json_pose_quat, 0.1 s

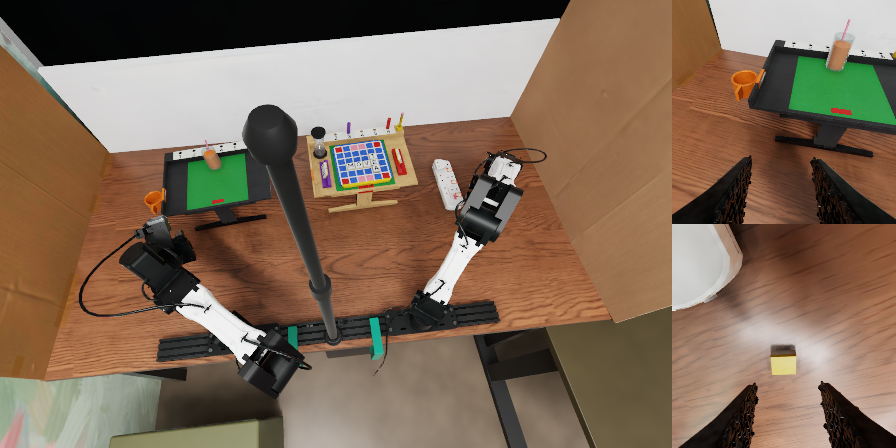R 296 -492 50, -12 2 -99, -31 -95 2, 40. L 235 386 249, 88 22 -42, 24 -97 0, 37. Camera -194 -10 1011, 48 -3 -88, -10 -99 -2
{"right": {"position": [0.296, -0.492, 0.050], "rotation": [0.000, -0.986, 0.156, 0.061], "gripper": 0.040}, "left": {"position": [0.235, 0.386, 0.249], "rotation": [0.067, -0.835, -0.101, -0.536], "gripper": 0.037}}

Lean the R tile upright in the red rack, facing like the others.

{"right": {"position": [0.295, -0.492, 0.053], "rotation": [-0.004, -0.986, 0.155, 0.057]}, "left": {"rotation": [0.068, -0.835, -0.100, -0.536], "gripper": 0.038}}
